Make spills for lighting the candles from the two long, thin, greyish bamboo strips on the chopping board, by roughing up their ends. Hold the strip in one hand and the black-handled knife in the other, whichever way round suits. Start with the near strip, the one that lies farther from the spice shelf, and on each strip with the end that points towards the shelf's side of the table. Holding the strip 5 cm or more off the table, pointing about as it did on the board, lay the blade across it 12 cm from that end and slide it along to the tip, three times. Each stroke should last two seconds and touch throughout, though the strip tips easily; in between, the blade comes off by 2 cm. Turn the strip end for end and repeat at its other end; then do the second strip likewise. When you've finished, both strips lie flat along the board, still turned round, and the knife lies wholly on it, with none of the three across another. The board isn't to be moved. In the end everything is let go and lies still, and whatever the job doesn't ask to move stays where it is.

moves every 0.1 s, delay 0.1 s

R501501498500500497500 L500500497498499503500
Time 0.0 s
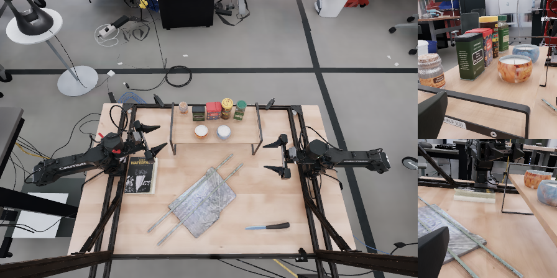C565 R561712330401511504502487599080 L456706351590503543543505410080

R501501496499500494500 L500501493495499506500
R502503492499500490500 L500501485492497510500
R503505488499500487500 L500502479489496513500
R504508483499501486500 L500501471489496514500
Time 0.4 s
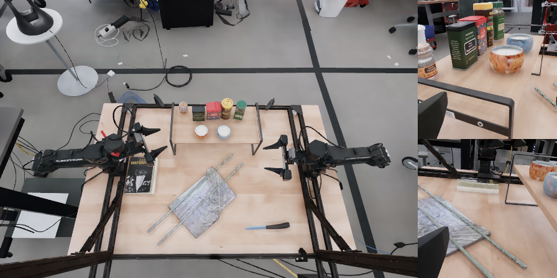C565 R562713327403523503500488599080 L456707346588519544545501411080

R504508480499501487500 L500502466490496514500
R503506486499501491500 L500501475494497509500
R503506484499501491500 L503502476494497508500
R504509476499500489500 L507505470492498511500
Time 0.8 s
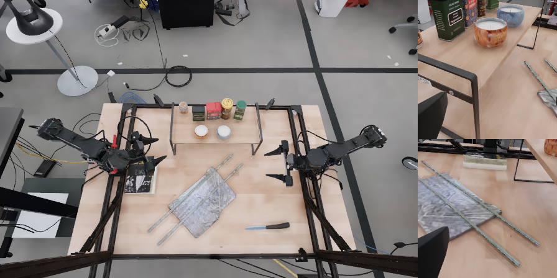C565 R563716320407538503499489599080 L457708334582537544547499412080

R504507480499501491500 L506502473492498508500
R503506479499501492468 L509505475493497508460
R503508475499500491468 L513508472493497510460
R503507475499500492480 L514507472492498509466
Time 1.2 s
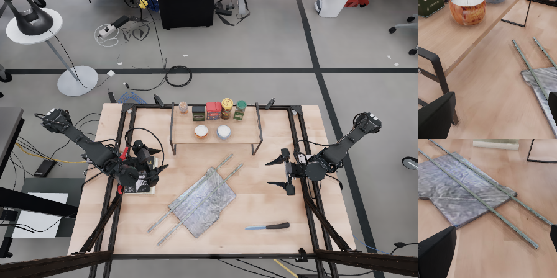C565 R565719310413549503498491600052 L460711323574553542552496414048

R503508477499500491500 L515509474493498509486
R503508475499500491500 L518511473493498510495
R504510475499500490500 L520511471493498510500
R504509474499500490500 L522512471492498510500
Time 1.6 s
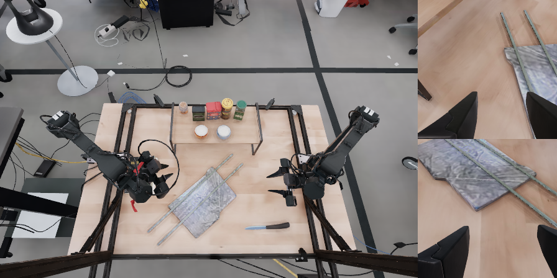C565 R566723301421561503497491600049 L467715312564566538555495416035

R505509474499501490500 L522512472492498509500
R505508474499500491500 L521511475492497509500
R506509474499500490500 L522512476493497510500
R507510471499500489500 L524513476492497511500
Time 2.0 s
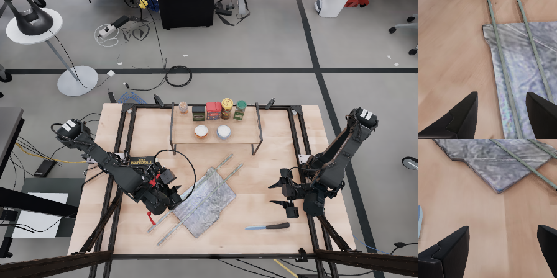C565 R568726291430571503497492600049 L476720301553578533558495419035

R507508475499500490500 L521512481493498509500
R508508474499500490500 L522513482492498510500
R511511471499500488500 L525514482492498512500
R509508477499501491500 L519511487493498509500
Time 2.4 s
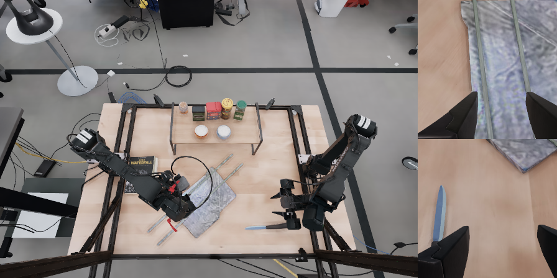C565 R571730279441581502497495600049 L485725294539589525562495421035

R510507477499500490500 L519511489493498510500
R512508476499500489500 L521511490492497511500
R511506479499500491500 L517509492493498509500
R510506484499500492500 L512508496494498508500
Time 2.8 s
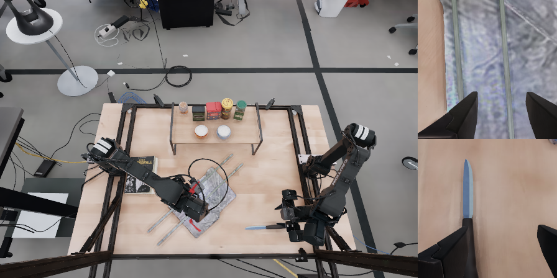C565 R575733271452588502497497600049 L492730290526595517565496424035

R510505486500500492500 L511507496494498508500
R509505486499500492500 L510506497494498508500
R506503491500500494500 L508504498496499506500
R505503493500500494500 L507503499496499506500
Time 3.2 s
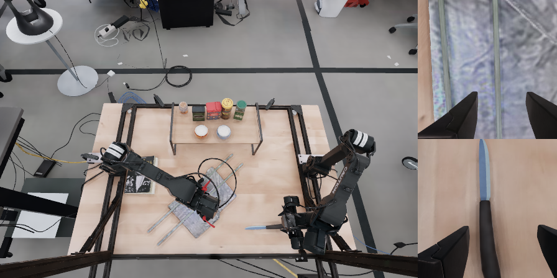C565 R579735266461592501497498600049 L496732289516598510567496426035

R505502494500500494500 L505504500496499507500
R505502494499500495500 L504503500495499506500
R504502495499500496500 L503502500496499505500
R504502496500500496500 L503503500497499504500
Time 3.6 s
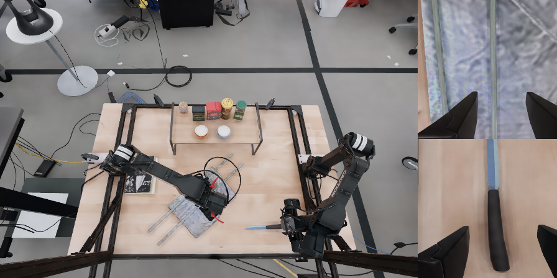C565 R580735263467594500497499600049 L498733288508600504569497427035

R503502497500501497500 L502502500498499503500
R503501497 L502501499497499504500
R503502497500500498500 L503502500496499506500
R503501497 L502501500497499505500
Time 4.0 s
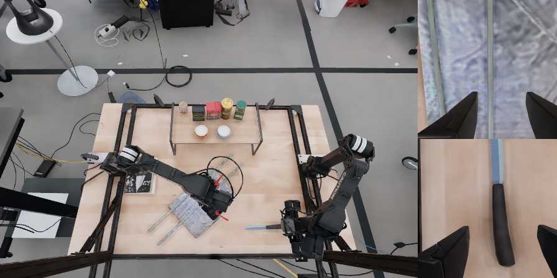C565 R581736262470595500497499600049 L499734288502600500570498429035

R502500498
hold
hold
hold
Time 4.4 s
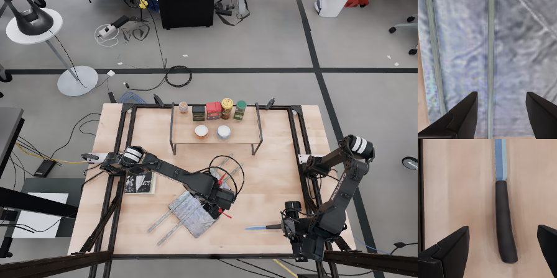C565 R582736262471596500497499600049 L499734288500600499570499429035

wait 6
R497507501 L499508500
R496515502500499500500 L498515501
R494526503500498500500 L498525503
R492530503500497500500 L497529504
R495522502 L498521503
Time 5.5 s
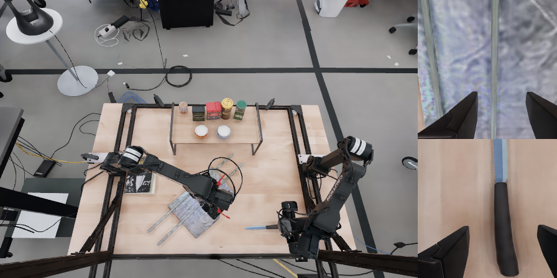C565 R580745263471596500495499600049 L498743289500600499570499429035

R495517500 L500516501
R495516499 L501515501
R494517500 L500516500
R496512499 L500512500
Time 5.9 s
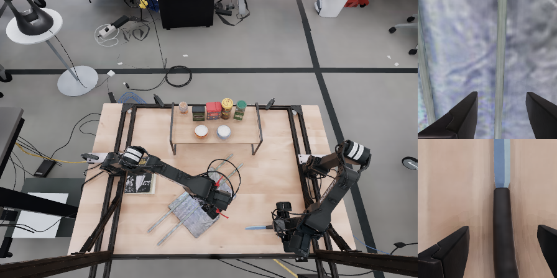C565 R577751263471596499494499600049 L498749290500600499570499429035

R497510499 L500509500
R498509500 L500508500
R498508500 L500508500
R498506500 L500507500
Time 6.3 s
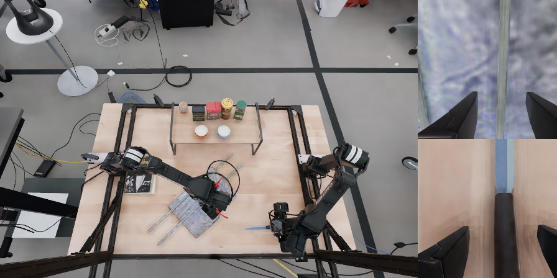C565 R576755263471596499494499600049 L498752290500600499570499429035

R499505499 L500505500
R499504500 L500504500
R498505500 L500504500
R498505500 L500504500
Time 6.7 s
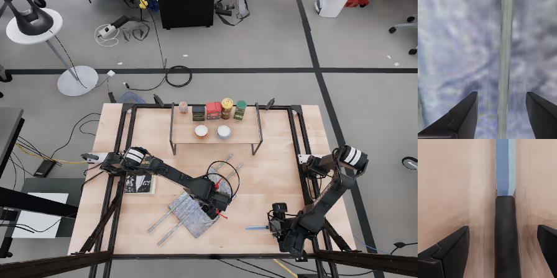C565 R576756263471596499494499600049 L498754290500600499570499429035

R499504501 L500504500
R500502500500500500460 L500502500500501500466
R500501501500499500460 L500501500500500500466
R500501500500499500464 L500500500500500500479
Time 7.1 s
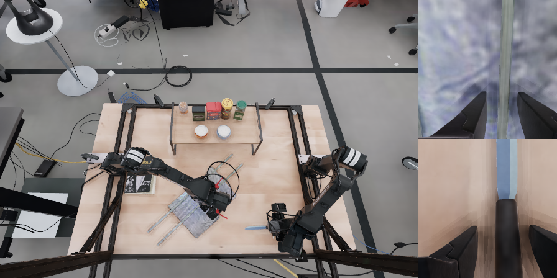C565 R575757263471596499494499600019 L498755290500600499570499429008

R501501501500500500482 L500500500500500500493
R501501500500500500482 L500500500500500500494
R501501500501500500482 L500500499500500500494
hold
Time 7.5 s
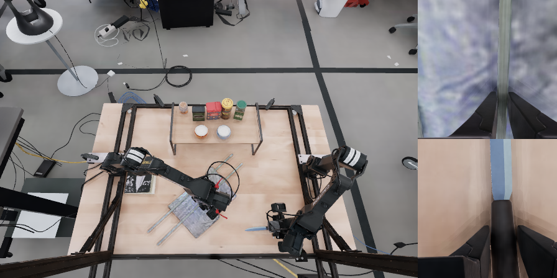C565 R575757263471596499493499600019 L498755290500600499570499429008

hold
hold
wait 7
R499495501 L500497500
R499490501 L500495500
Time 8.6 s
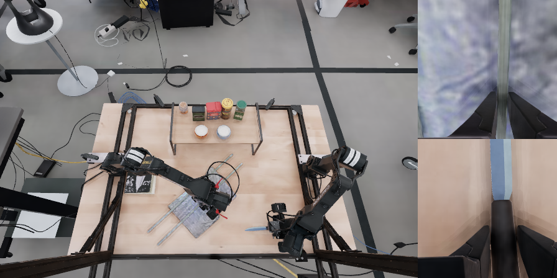C565 R575757263471596500494498600019 L497755290500600499570500429008

R494481507497505501490 L499488495
R489473512494510503490 L499484491
R484472520493513504490 L498483488
R483475523493514504490 L499484488
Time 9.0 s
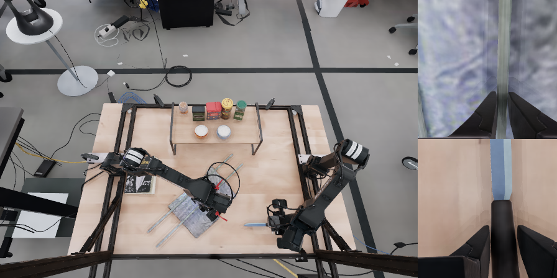C565 R572749268469595498505504600019 L497750287499600499570500429008

R484480520494512503490 L498488490
R484480519494511503490 L499488491
R483478522494512504490 L498487489
R484480520494512504490 L498488490
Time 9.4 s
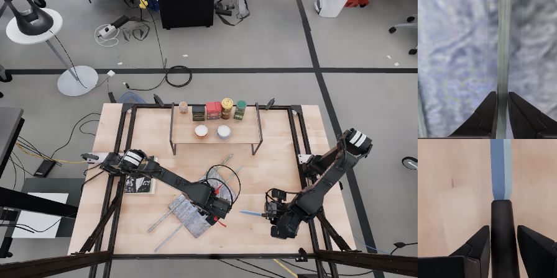C565 R566741276464593496521512597019 L497745282500600499570499429008

R485480520494512503490 L498488489
R483477522494512504490 L498487489
R484479521494511504490 L498488490
R484479521494512504490 L498488490
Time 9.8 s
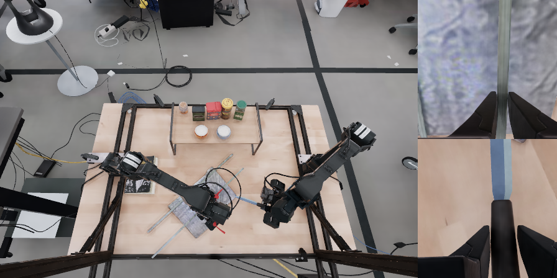C565 R560734285459591496536521591019 L495740278499600499570500429008

R482478523493513503490 L499487489
R484481520494512503490 L498489490
R485483519494511504490 L498489489
R486485519494511504490 L499489491
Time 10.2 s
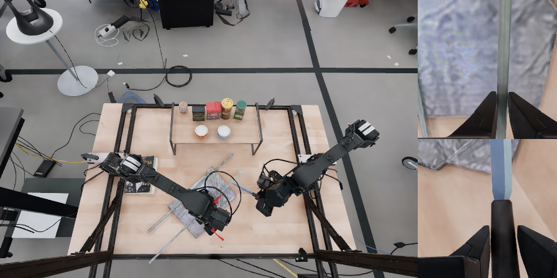C565 R554727292455589495550529582019 L495736274500600499570500429008

R486485519495511504490 L499489491
R490489511497507502490 L499493494
R489487512495510503490 L499489494
R487483517492515505490 L498486493
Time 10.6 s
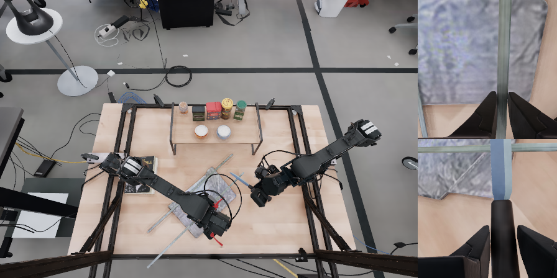C565 R549723298452588496559535573019 L495732271500600499570499429008

R491485512493512504490 L499486495
R495488505496508503490 L500489498
R498493501498503502490 L500494500
R499495501 L500498500
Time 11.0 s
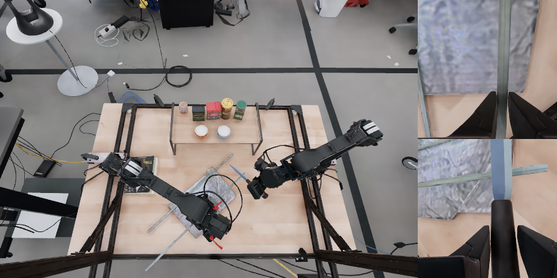C565 R547719302448585497567542561019 L494728270499600499570500429008

R500497501
R499498500
hold
R499498500
R500498500
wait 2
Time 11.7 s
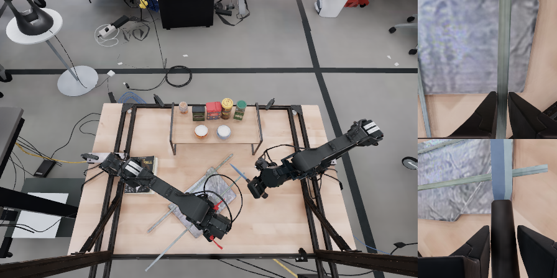C565 R547718302447585497566543561019 L494728270500600499570500429008

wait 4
R491501488
R482501476
R482501477
R481501478
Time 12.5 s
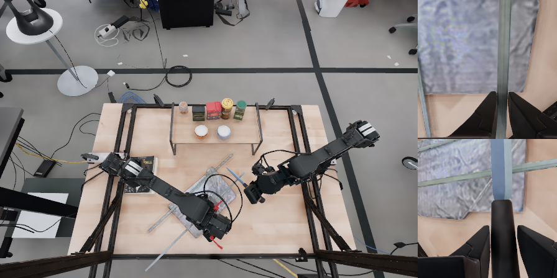C565 R542719295447585497566543562019 L494728270500600499570500429008

R476502476
R478502477
R480504481
R480506480
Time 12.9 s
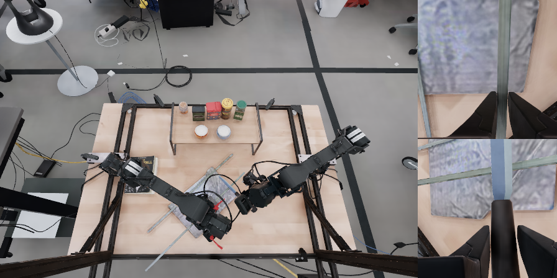C565 R533720287447585497566543562019 L494728270500600499570500429008

R486513487
R494519493
R498520498
R500519499
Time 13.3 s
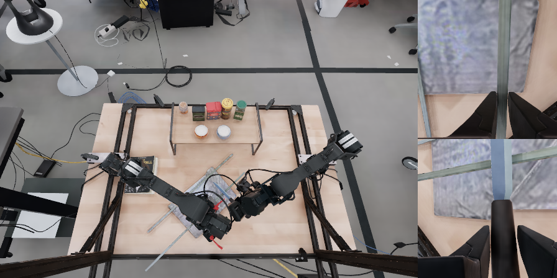C565 R529726283447585497566543562019 L494728270500600499570500429008

R504512504
R508505509
R511503511
R512503510
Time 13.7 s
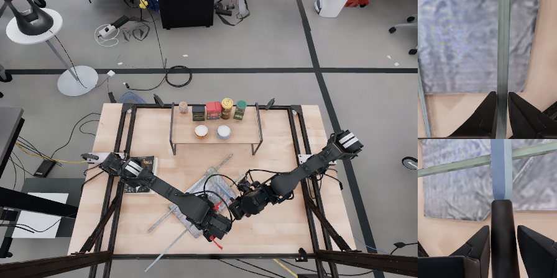C565 R532729286447585498566543562019 L494728270499600499570500429008

R511503510
R511503510
R510503510
R511503510
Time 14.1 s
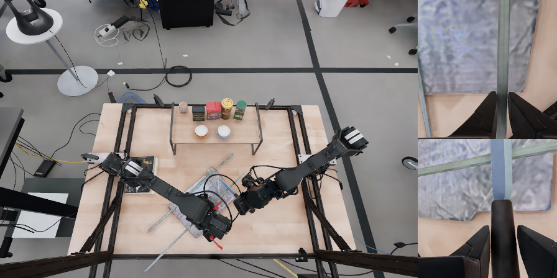C565 R536730290447585498566543562019 L494728270500600499570500429008

R511503510
R511503510
R511503510
R510503510
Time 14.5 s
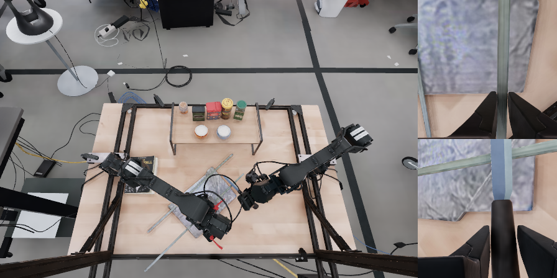C565 R540731294447585497566543562019 L494728270500600499570500429008

R510503510
R511503510
R511503510
R511503510
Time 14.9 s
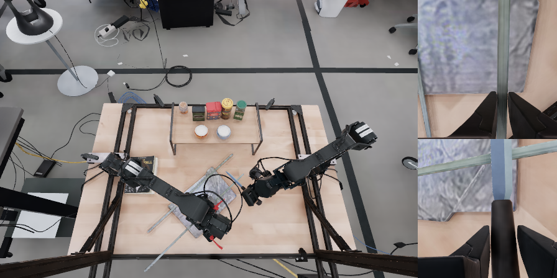C565 R545731298447585497566543561019 L494728270500600499570500429008

R510502510
R510502510
R511503510
R511503510
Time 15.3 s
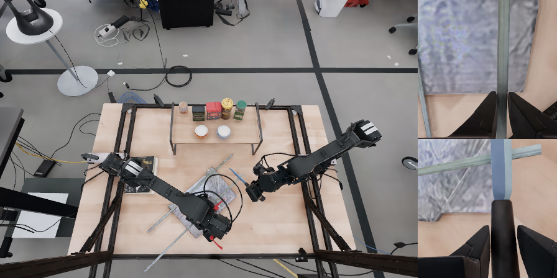C565 R549732302447585497566543561019 L494728270500600499570500429008

R510503511
R510503511
R508496507
R505490504
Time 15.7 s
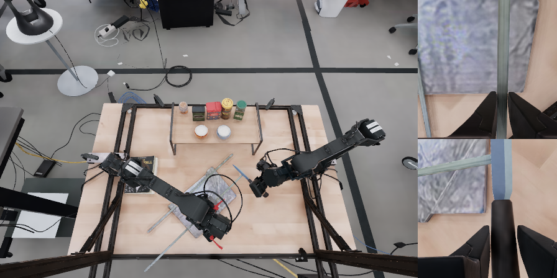C565 R553732306447585497566543561019 L494728270500600499570500429008

R495481494
R487477486
R479482479
R476492476
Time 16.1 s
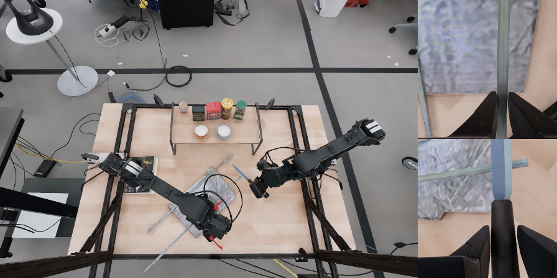C565 R548725302447585497566543562019 L494728270500600499570500429008

R478496478
R478496478
R476497476
R475495474
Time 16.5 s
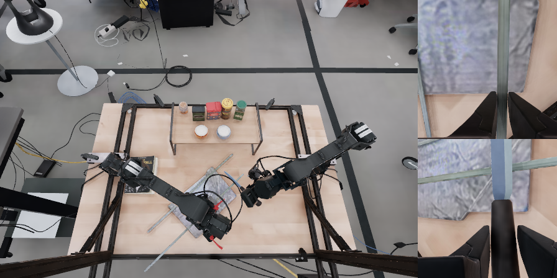C565 R538724292447585497566543562019 L494728270500600499570500429008

R476499477
R477503477
R485511486
R492517492
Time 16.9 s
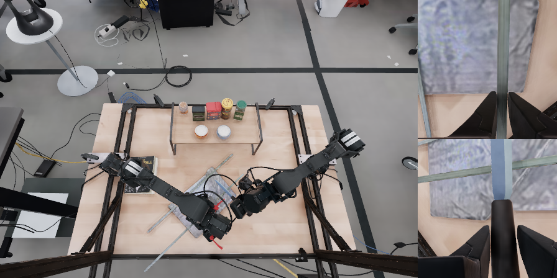C565 R530725284447585497566543562019 L494728270500600499570500429008

R498519497
R499516498
R503509504
R508505508
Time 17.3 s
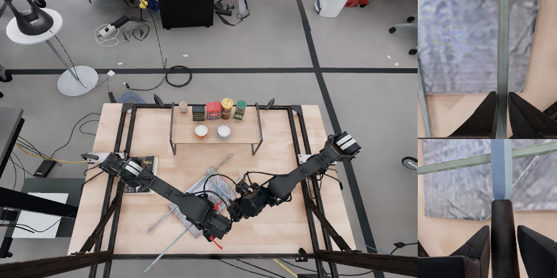C565 R530731284447585497566543562019 L494728270499600499570500429008

R511505510
R510504509
R510503510
R511503511
